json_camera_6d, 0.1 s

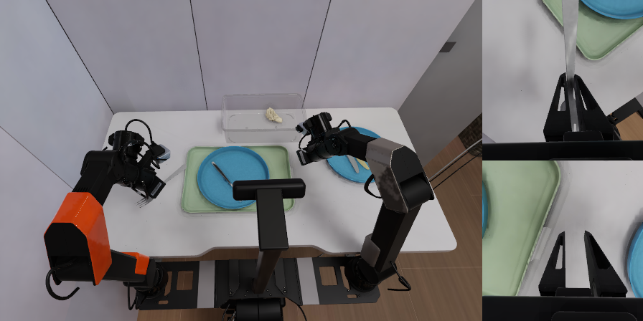R 220 -15 933, -18 14 97, 92 -33 21, 21. L -238 72 797, 23 26 94, 78 53 -34, 8. Camera 843, -1 -55 -84
{"right": {"position": [0.220, -0.015, 0.933], "rotation": [-0.353, -0.933, 0.066, 0.919, -0.332, 0.214], "gripper": 0.021}, "left": {"position": [-0.238, 0.072, 0.797], "rotation": [0.580, -0.811, 0.078, 0.781, 0.526, -0.337], "gripper": 0.008}}

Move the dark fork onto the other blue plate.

{"right": {"position": [0.146, -0.005, 0.917], "rotation": [-0.382, -0.924, 0.024, 0.901, -0.366, 0.234], "gripper": 0.021}, "left": {"position": [-0.238, 0.072, 0.797], "rotation": [0.580, -0.811, 0.078, 0.781, 0.526, -0.337], "gripper": 0.000}}
